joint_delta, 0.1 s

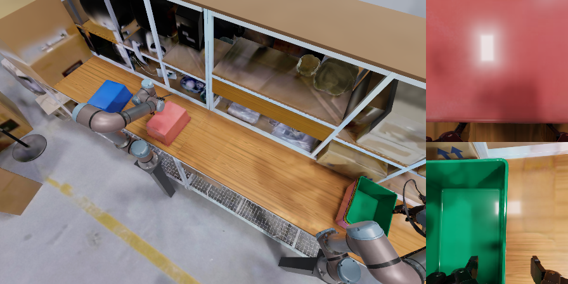R joints 47 -98 109 -100 -85 141, 412 -872 245, 3 8 -100, -5 -100 -8, 68. L joints 94 -100 130 -121 -91 -84, 358 856 121, 0 0 -100, -100 2 0, 88. Camera -303 -58 1479, 41 25 -88, 51 -86 0

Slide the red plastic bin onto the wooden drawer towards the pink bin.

R500500500500500500501 L462486512503500461500
